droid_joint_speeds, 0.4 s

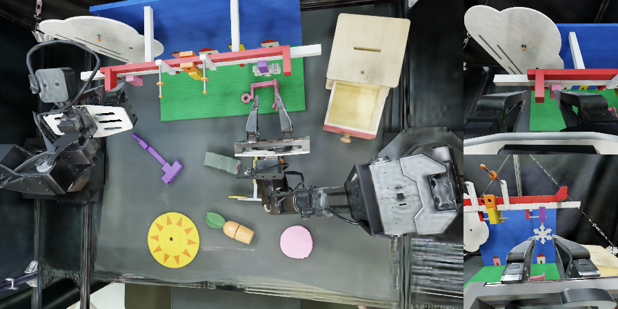R joints 11 20 34 -93 110 142, 140 -128 225, 95 4 30, 4 -100 1, 34. L joints -1 -8 5 49 94 -91, 153 158 317, 76 4 -65, 4 -100 -1, 36. Camera 1 -209 875, 5 23 -97, 1 -97 -23

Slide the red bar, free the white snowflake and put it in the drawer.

[0.00, 0.00, 0.00, 0.00, 0.00, 0.00, 0.46, 0.00, 0.00, 0.00, 0.00, 0.00, 0.00, 0.45]
